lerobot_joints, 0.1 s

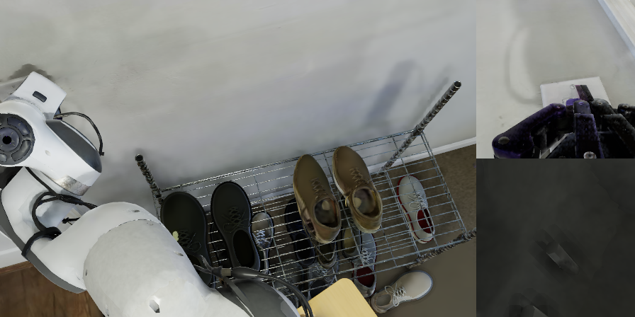R joints -7 8 14 -115 -17 158 40, 716 82 367, 58 -2 -81, 27 95 17, 1. Camera 132 -27 1256, 30 -19 -93, -54 -84 0
{"j1.pos": -7.3, "j2.pos": 8.4, "j3.pos": 14.5, "j4.pos": -114.6, "j5.pos": -17.2, "j6.pos": 157.8, "j7.pos": 39.8, "grip.pos": 1}

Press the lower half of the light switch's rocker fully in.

{"j1.pos": -7.2, "j2.pos": 10.2, "j3.pos": 14.1, "j4.pos": -112.7, "j5.pos": -17.9, "j6.pos": 158.3, "j7.pos": 40.1, "grip.pos": 0}
